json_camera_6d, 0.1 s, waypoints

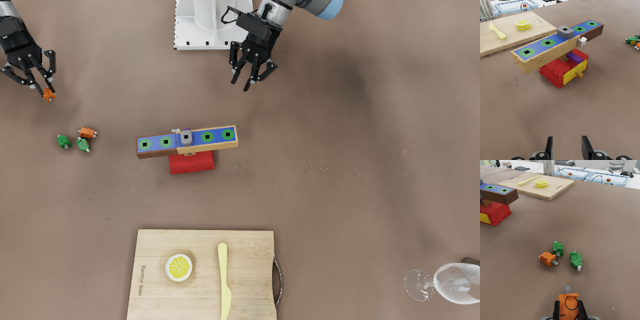R -514 -185 851, 35 86 38, -87 45 -22, 24. L 2 -207 869, -42 80 44, -82 -54 20, 38. Camera 803, 4 -39 -92
{"right": {"position": [-0.514, -0.185, 0.851], "rotation": [0.356, 0.252, -0.900, -0.867, 0.448, -0.218], "gripper": 0.024}, "left": {"position": [0.002, -0.207, 0.869], "rotation": [-0.391, 0.277, -0.878, -0.819, -0.540, 0.195], "gripper": 0.038}}

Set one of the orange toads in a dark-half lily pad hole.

{"right": {"position": [-0.512, -0.195, 0.828], "rotation": [0.364, 0.242, -0.900, -0.861, 0.457, -0.225], "gripper": 0.000}, "left": {"position": [0.001, -0.207, 0.869], "rotation": [-0.395, 0.275, -0.876, -0.816, -0.543, 0.197], "gripper": 0.037}}
